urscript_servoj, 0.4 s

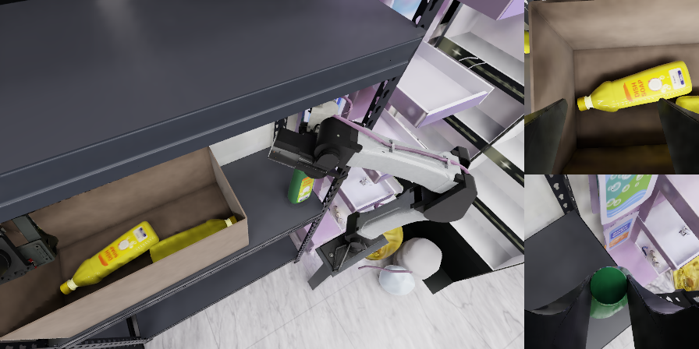R joints 46 72 79 -85 62 75, 237 -345 271, 71 -53 -47, -59 -80 2, 32. L joints -21 60 75 -52 -16 -11, 274 336 290, 81 -3 -58, -4 -100 -1, 87. Camera -86 -22 800, 48 -26 -84, -47 -88 0
servoj([0.8085, 1.2529, 1.3733, -1.4767, 1.0748, 1.3065]) # right
rq_move(161) # right
servoj([-0.3725, 1.0412, 1.3015, -0.9055, -0.2769, -0.1898]) # left
rq_move(0) # left

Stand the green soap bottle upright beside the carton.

servoj([0.9001, 1.2458, 1.3437, -1.5876, 1.1806, 1.5056]) # right
rq_move(255) # right
